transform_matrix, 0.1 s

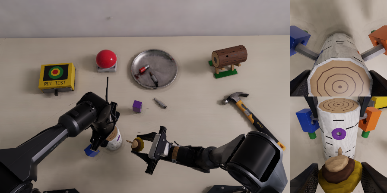R 190 26 83, 31 87 -37, 94 -34 -1, 50. L 227 128 115, -1 0 -100, 94 -35 -1, 70. Camera 1 1 876, 43 0 -90, -2 -100 0
right matrix: 0.139 0.939 0.314 0.190 0.345 -0.343 0.874 0.026 0.928 -0.014 -0.372 0.083; gripper: 0.050
left matrix: 0.349 0.937 -0.011 0.227 0.937 -0.349 -0.004 0.128 -0.008 -0.009 -1.000 0.115; gripper: 0.070

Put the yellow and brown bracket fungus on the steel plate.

right matrix: 0.121 0.942 0.314 0.189 0.324 -0.337 0.884 0.025 0.938 -0.005 -0.346 0.089; gripper: 0.039
left gripper: 0.050
